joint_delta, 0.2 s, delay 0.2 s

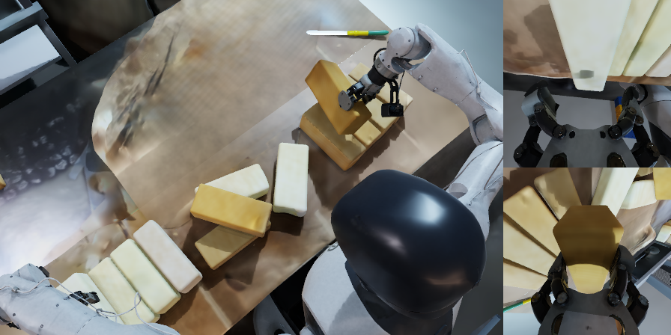R joints 31 -15 -17 -83 -145 -25 -88, 409 -373 225, 3 53 -85, 28 81 51, 81. L joints -48 -51 93 -49 -58 -24 -83, 404 590 239, -19 8 -98, 5 -99 -9, 120. Camera 158 218 1257, 26 -21 -94, -62 -78 0

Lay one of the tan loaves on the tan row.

R852427027602437796503459 L500500500500500500500501
